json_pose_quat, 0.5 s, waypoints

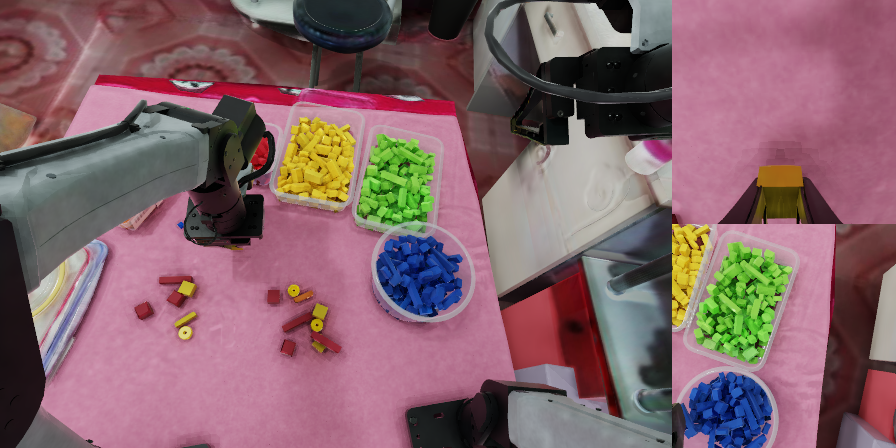R 280 -277 313, 48 -1 -88, -1 -100 0, 98. L 306 91 39, 0 0 -100, -9 -100 0, 17. Camera 66 12 560, 43 -15 -89, -14 -99 9
{"right": {"position": [0.280, -0.277, 0.313], "rotation": [0.002, 0.968, -0.007, 0.249], "gripper": 0.098}, "left": {"position": [0.306, 0.091, 0.039], "rotation": [0.002, 0.999, -0.043, 0.002], "gripper": 0.017}}

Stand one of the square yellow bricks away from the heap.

{"left": {"position": [0.304, 0.093, 0.019], "rotation": [-0.003, 0.999, -0.043, -0.006], "gripper": 0.011}}
